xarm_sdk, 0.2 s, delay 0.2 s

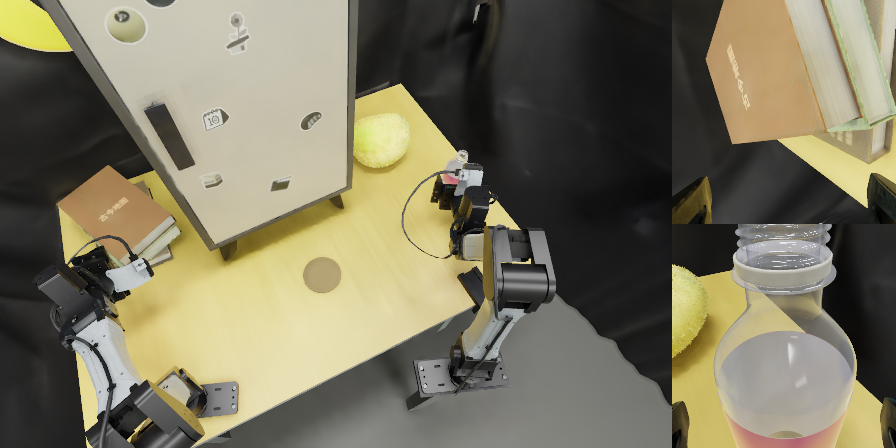R 469 -386 121, 96 -15 -24, -16 -99 0, 92. L 285 469 178, 81 23 -54, -52 -14 -84, 75. Camera -122 -19 971, 50 -3 -87, -10 -100 -2
right.set_servo_cartesian([468.9, -386.3, 120.8, -179.6, -76.3, -9.4])
right.set_gripper_position(800)
left.set_servo_cartesian([284.8, 468.7, 177.9, -122.9, 0.2, -74.4])
left.set_gripper_position(649)

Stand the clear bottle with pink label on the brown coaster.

right.set_servo_cartesian([501.0, -391.6, 110.0, -180.0, -74.3, -9.1])
right.set_gripper_position(727)
left.set_servo_cartesian([284.8, 468.7, 177.7, -122.9, 0.1, -74.4])
left.set_gripper_position(637)
